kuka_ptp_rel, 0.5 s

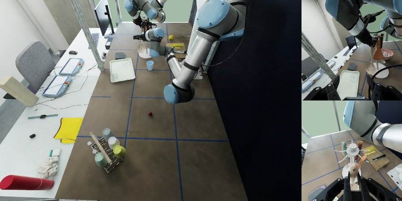R joints 51 -23 89 -162 106 148, 512 -242 370, -27 -55 -79, -90 43 1, 25. L joints -39 -122 -112 -136 -92 -10, 525 37 398, 56 -68 -48, -83 -49 -28, 83. Camera 388 1139 999, 2 -58 -81, -100 -2 -1

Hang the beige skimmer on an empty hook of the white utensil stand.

R: PTP_REL {A1 0.03, A2 -0.58, A3 0.76, A4 -0.18, A5 0.00, A6 -0.03}
R: GRIP(0.2)
L: GRIP(83.7)
